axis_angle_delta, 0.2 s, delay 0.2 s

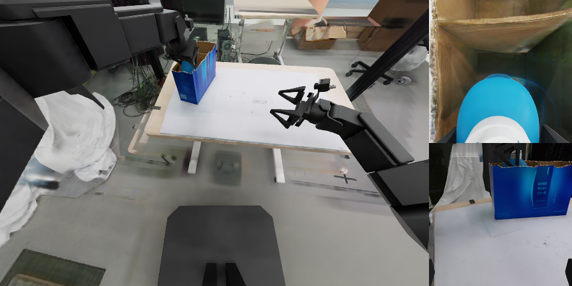R 572 -190 152, 48 88 -5, 88 -48 -1, 98. L 794 134 159, 37 -14 -92, -36 -93 0, 59. Base. Camera 219 26 485, 50 0 -87, 0 -100 -1

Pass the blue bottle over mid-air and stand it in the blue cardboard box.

right rotation: 0.71 0.66 0.23 0.1; gripper: 10.0
left position: -0.6 -0.6 4.1; rotation: 0.25 0.85 -0.46 1.3; gripper: 6.2
